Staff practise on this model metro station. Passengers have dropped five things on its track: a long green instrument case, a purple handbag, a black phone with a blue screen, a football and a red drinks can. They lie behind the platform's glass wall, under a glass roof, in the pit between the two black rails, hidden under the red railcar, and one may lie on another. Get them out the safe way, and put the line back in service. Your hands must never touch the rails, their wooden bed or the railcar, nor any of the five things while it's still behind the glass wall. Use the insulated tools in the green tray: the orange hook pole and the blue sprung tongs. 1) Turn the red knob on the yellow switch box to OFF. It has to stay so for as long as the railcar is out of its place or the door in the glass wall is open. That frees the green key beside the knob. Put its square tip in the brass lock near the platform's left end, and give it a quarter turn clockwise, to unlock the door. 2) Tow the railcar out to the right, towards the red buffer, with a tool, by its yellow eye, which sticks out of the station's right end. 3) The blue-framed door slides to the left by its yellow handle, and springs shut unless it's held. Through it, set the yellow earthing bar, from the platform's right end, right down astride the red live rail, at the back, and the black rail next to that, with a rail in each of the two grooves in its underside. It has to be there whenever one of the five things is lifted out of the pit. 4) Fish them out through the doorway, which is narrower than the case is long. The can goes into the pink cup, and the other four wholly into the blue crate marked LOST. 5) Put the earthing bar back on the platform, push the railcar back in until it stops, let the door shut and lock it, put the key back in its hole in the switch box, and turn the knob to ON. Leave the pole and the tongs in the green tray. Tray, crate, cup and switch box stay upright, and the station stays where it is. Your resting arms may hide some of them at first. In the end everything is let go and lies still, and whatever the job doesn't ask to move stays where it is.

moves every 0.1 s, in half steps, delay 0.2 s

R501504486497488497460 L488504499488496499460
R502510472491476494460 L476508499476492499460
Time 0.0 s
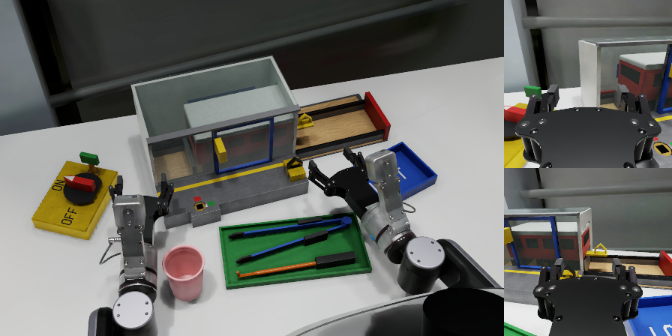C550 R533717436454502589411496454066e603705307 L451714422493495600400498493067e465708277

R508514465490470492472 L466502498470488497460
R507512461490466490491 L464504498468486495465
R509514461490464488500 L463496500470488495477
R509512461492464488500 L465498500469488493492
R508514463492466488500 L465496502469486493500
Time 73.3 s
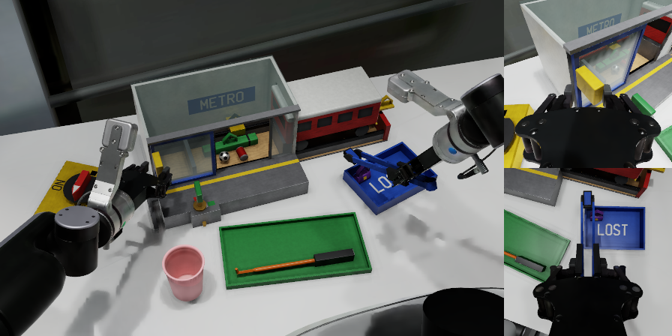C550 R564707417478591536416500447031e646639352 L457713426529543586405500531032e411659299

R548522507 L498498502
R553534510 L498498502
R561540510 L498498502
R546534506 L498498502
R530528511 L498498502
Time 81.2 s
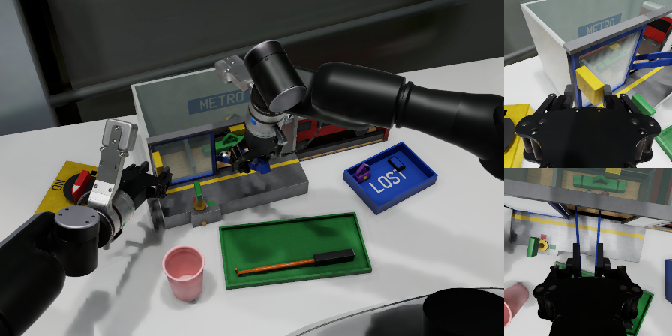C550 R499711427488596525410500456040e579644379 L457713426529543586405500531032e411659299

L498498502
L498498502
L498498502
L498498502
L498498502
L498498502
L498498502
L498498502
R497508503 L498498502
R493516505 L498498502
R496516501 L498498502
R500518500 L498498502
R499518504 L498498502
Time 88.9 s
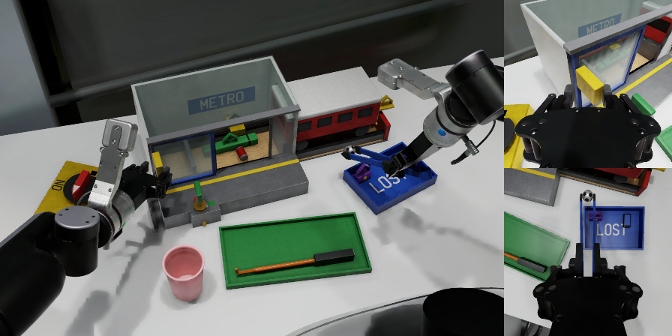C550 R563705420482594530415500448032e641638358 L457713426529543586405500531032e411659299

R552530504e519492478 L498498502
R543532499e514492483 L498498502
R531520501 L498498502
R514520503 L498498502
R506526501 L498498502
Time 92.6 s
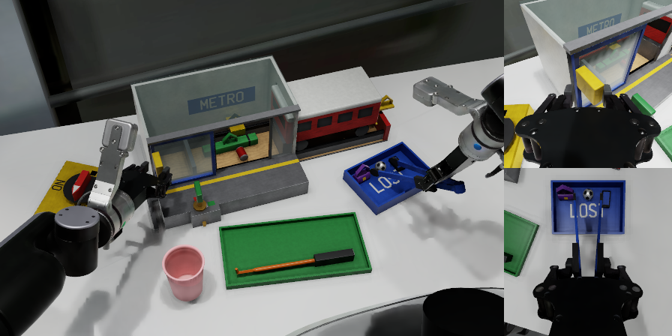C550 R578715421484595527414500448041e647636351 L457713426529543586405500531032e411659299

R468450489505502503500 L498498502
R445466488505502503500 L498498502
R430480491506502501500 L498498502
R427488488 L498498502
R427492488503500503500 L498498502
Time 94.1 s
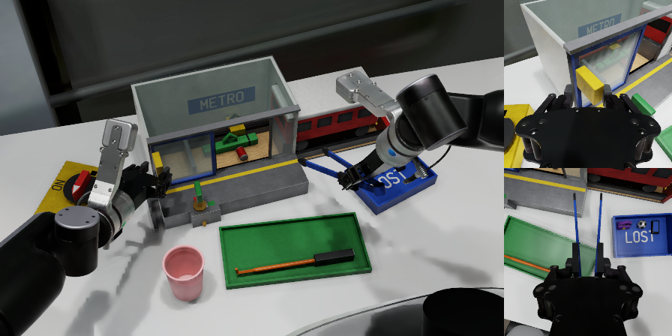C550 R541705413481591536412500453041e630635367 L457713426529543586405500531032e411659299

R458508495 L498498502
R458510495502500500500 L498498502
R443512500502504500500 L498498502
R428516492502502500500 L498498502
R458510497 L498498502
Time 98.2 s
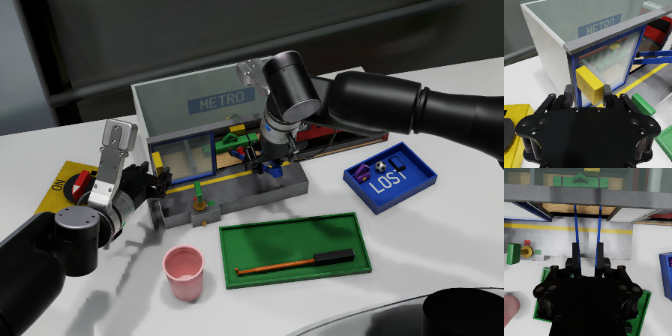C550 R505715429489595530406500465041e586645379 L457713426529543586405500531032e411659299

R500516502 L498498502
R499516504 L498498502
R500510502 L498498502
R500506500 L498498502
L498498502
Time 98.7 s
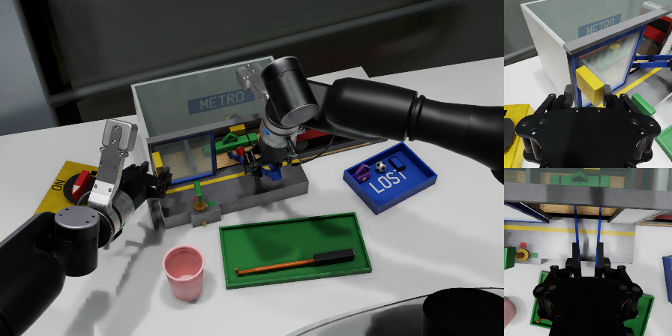C550 R504718430489595529406500465041e585648379 L457713426529543586405500531032e411659299

L498498502
L498498502
L498498502
L498498502
L498498502
L498498502
L498498502
L498498502
L498498502
L498498502
R500500500500500500460 L498498502
R500500500500500500460 L498498502
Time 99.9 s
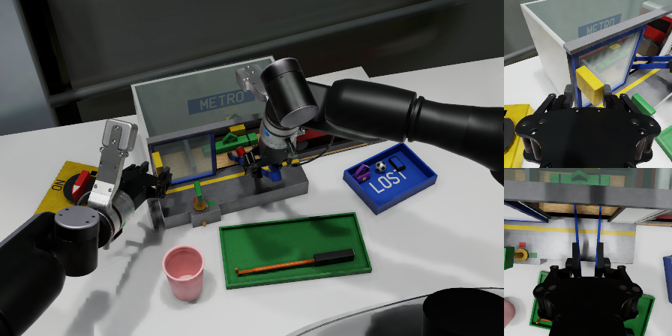C550 R504719430489595529406500465041e584649379 L457713426529543586405500531032e411659299

R500500500500500500469 L498498502
R500500500500500500469 L498498502
R500500500500500500469 L498498502
R500490498 L498498502
R501482496 L498498502
R501468494 L498498502
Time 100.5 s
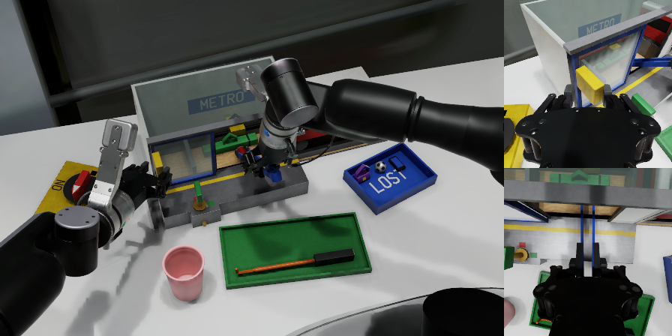C550 R505719430489595529406500465031e584648379 L457713426529543586405500531032e411659299

R504460493 L498498502
R501470496 L498498502
R498486500 L498498502
R500496500 L498498502
R500496502 L498498502
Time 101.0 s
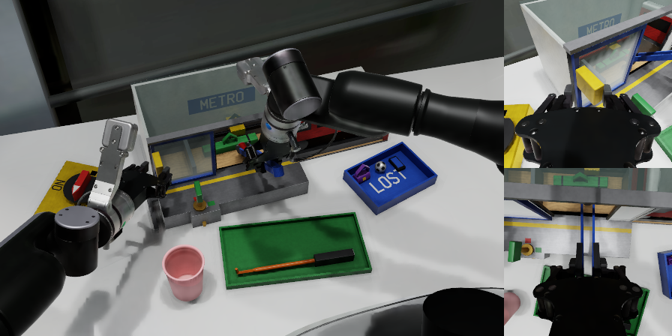C550 R505713428489595529406500465031e586646379 L457713426529543586405500531032e411659299

R500496502 L498498502
L498498502
L498498502
L498498502
L498498502
L498498502
L498498502
L498498502
L498498502
R511492496502486500490 L498498502
R520484492504474501490 L498498502
R526476483504466499490 L498498502
R525472473503462497490 L498498502
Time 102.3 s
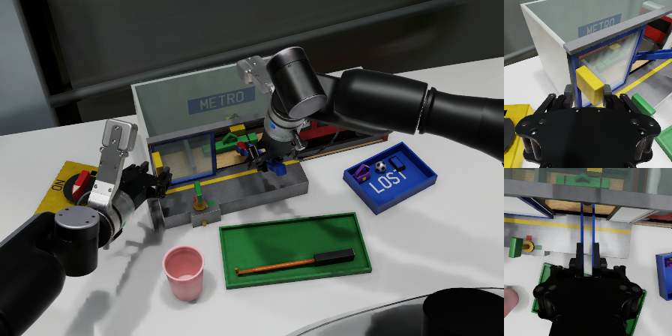C550 R506712428487595529409500459031e589645379 L457713426529543586405500531032e411659299

R521470468502462492490 L498498502
R516470465502464490490 L498498502
R511472470505466487490e510448502 L498498502
R510476475506466483490e499440504 L498498502
R511476480508464481490 L498498502
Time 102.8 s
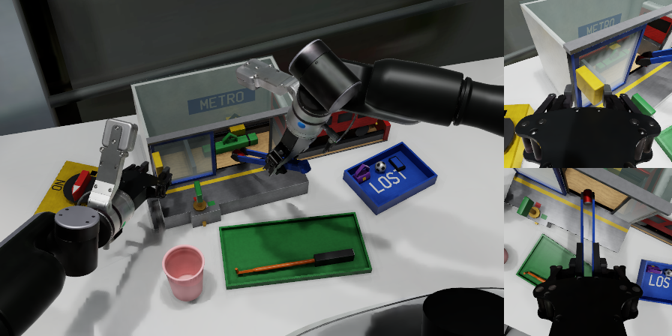C550 R512705421483595526427506432031e598640379 L457713426529543586405500531032e411659299

R505478479508466483490 L498498502
R501480476506466483490e484430497 L498498502
R498478479508466483490e477392491 L498498502
R507474489513466480490 L498498502
R505476489510466482490 L498498502
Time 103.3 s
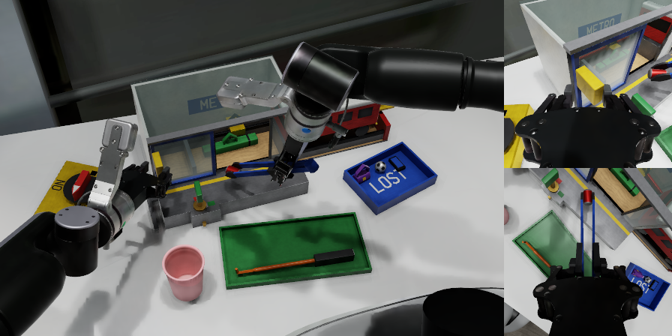C550 R513699415489596527454519413031e596626379 L457713426529543586405500531032e411659299

R501480486508466483490e472424479 L498498502
R501480488510466482490e474434478 L498498502
R498480489510466484490 L498498502
R495482487507466485490 L498498502
R493484486507466485490e471444473 L498498502
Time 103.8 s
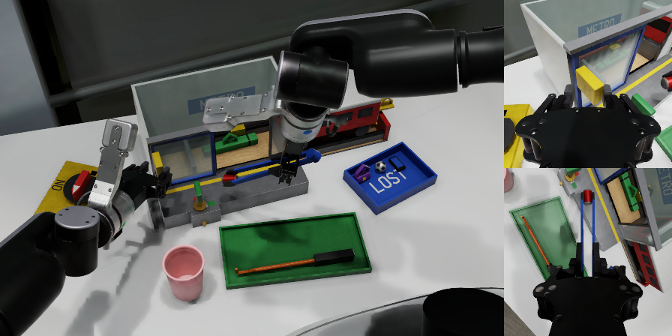C550 R512693412493594533486532406031e590606374 L457713426529543586405500531032e411659299

R489486485507466485490e461430463 L498498502
R493482492510466484490 L498498502
R493484494510466484490 L498498502
R490486492509466486490 L498498502
R488486491509466488490 L498498502
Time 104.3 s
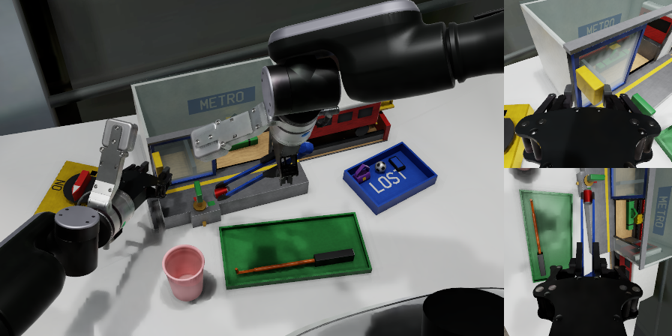C550 R509689409494593537521538410031e583594368 L457713426529543586405500531032e411659299

R486488491509464488490e481470473 L498498502
R484488490509464488490 L498498502
R484488488509466488490 L498498502
R484490490509466488490 L498498502
R482492490511466488490e498498498 L498498502
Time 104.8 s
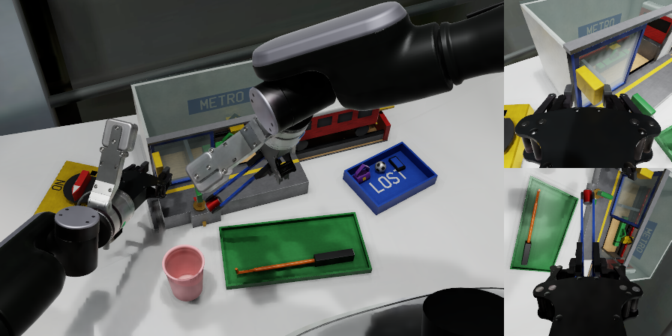C550 R504685406490590542552541425031e578587362 L457713426529543586405500531032e411659299

R480492489510466490490e503504505 L498498502
R476496480506466491490 L498498502
R477494483506464491490 L498498502
R477492485508464490490 L498498502
R478494487510466490490e503504505 L498498502
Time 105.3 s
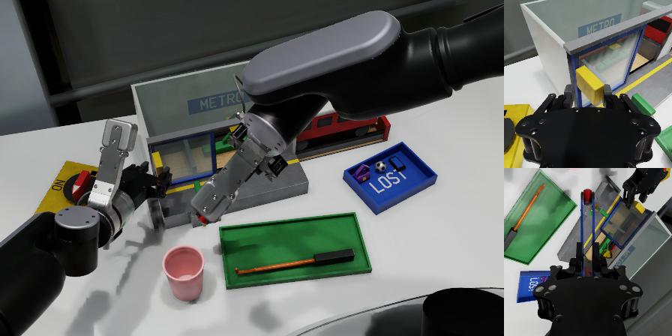C550 R497682403483587546577541450031e577585360 L457713426529543586405500531032e411659299

R477496485510466492490e506508510 L498498502
R474500478506466493490 L498498502
R476498478508464492490 L498498502
R475496482510464492490 L498498502
R476498480510466492490e504508509 L498498502
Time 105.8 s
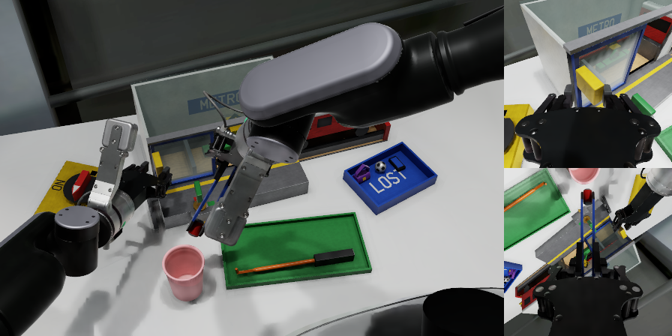C550 R490680399474585546591537482031e576584359 L457713426529543586405500531032e411659299

R476500480510466494490e507512514 L498498502
R484504482503480497490 L498498502
R489506487503484497490 L498498502
R485506486505480497490 L498498502
R487504487505480497490e505514513 L498498502
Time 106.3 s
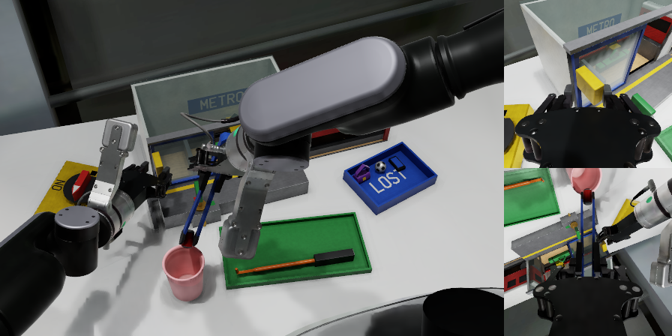C550 R484679395466583545594533510031e577585359 L457713426529543586405500531032e411659299

R494504490505486497490e508516518 L498498502
R492508488500488498490 L498498502
R492510488503488497490 L498498502
R490508490502488498490 L498498502
R492510490503486497490e503514513 L498498502
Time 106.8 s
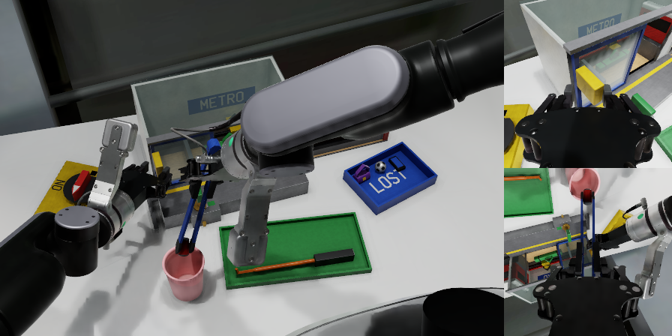C550 R481679393461582543592531525031e577587361 L457713426529543586405500531032e411659299

R497508495502492498490e505514513 L498498502
R501506496 L498498502
R502504498 L498498502
L498498502
L498498502
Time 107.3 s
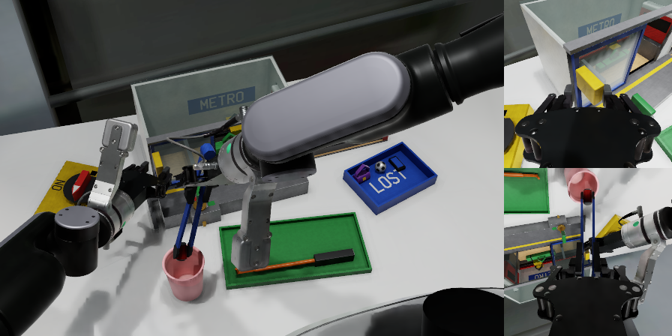C550 R479680391459581541590529532031e577588362 L457713426529543586405500531032e411659299

L498498502
L498498502
L498498502
L498498502
L498498502
L498498502
L498498502
L498498502
R493522496503500495490 L498498502
R487542493507500489490 L498498502
R492534492504500493490 L498498502
R493526496505502495490e484530517 L498498502
R492530498506502493490e481536520 L498498502
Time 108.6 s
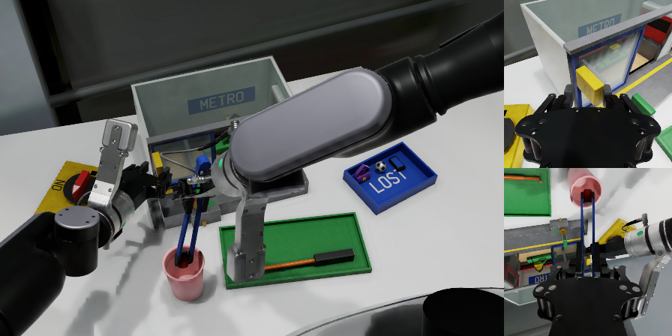C550 R478686390462582543591525533031e572590363 L457713426529543586405500531032e411659299

R489534487501500494490 L498498502
R491522494 L498498502
R495518497503500497490 L498498502
R496516499e494530517 L498498502
R497514497503500497490e499536522 L498498502
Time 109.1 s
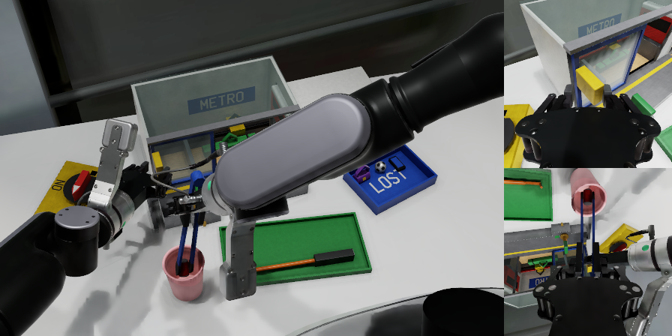C550 R476692389466582546592520533031e567596365 L457713426529543586405500531032e411659299

R495516495 L498498502
R493514494500500498490 L498498502
R495512497503500497490 L498498502
R498508500e499526514 L498498502
Re507524516 L498498502
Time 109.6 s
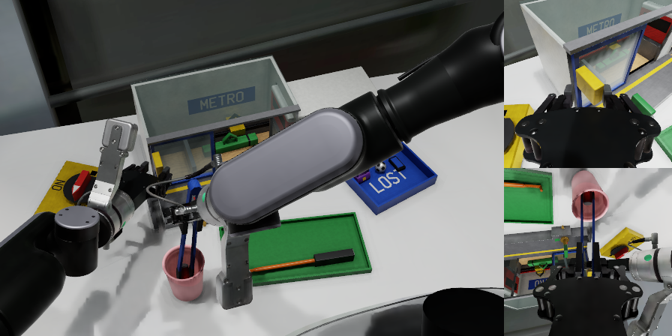C550 R475696388468582548593517533031e566601368 L457713426529543586405500531032e411659299

R498502498 L498498502
L498498502
L498498502
L498498502
L498498502
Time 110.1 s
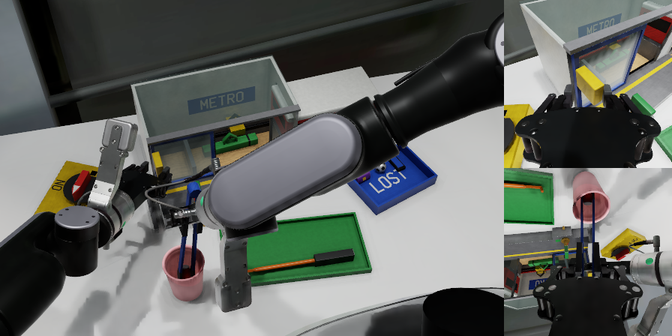C550 R475697388469582549593516533031e566604369 L457713426529543586405500531032e411659299

L498498502
L498498502
L498498502
L498498502
L498498502
L498498502
L498498502
R500500500500500500514 L498498502
R500500500500500500506 L498498502
L498498502
L498498502
L498498502
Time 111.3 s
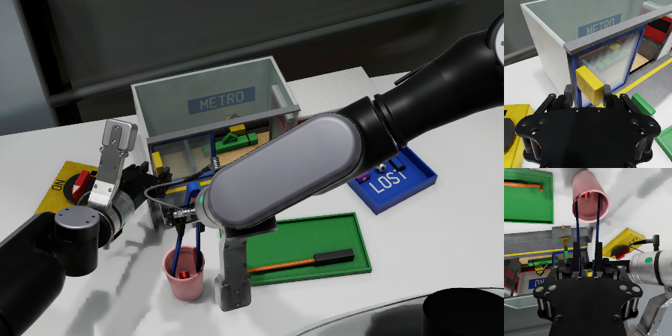C550 R475696388469581549593516533039e566604369 L457713426529543586405500531032e411659299

L498498502
L498498502
L498498502
L498498502
L498498502
L498498502
L498498502
L498498502
L498498502
L498498502
L498498502
L498498502
L498498502
L498498502
L498498502
R500500500500500500492 L498498502
R500500500500500500492 L498498502
R500500500500500500494 L498498502
L498498502
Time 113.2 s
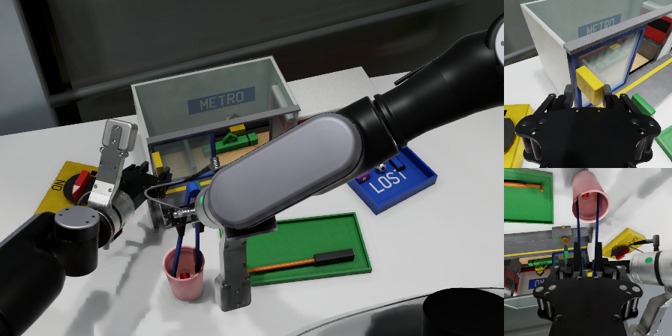C550 R475696388469581549593516533036e566604369 L457713426529543586405500531032e411659299

L498498502
L498498502
R509474506495506505507 L498498502
R520446513489512512500 L498498502
R526430520486514517500 L498498502
R530434521484512517500e580500516 L498498502
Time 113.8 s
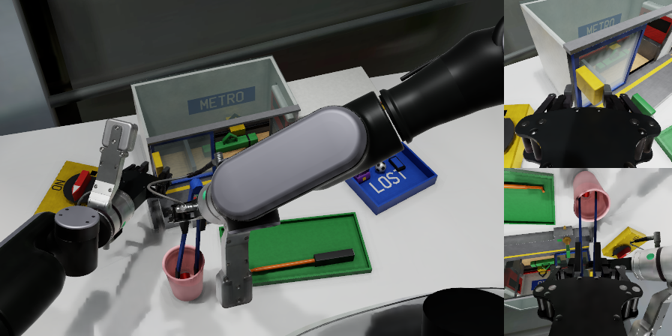C550 R477693389468582547594519530034e569603370 L457713426529543586405500531032e411659299

R523458517489512512500e558510515 L498498502
R516486510492512508500 L498498502
R521498509490514508500 L498498502
R527496516488516510500 L498498502
R534498520483520513500 L498498502
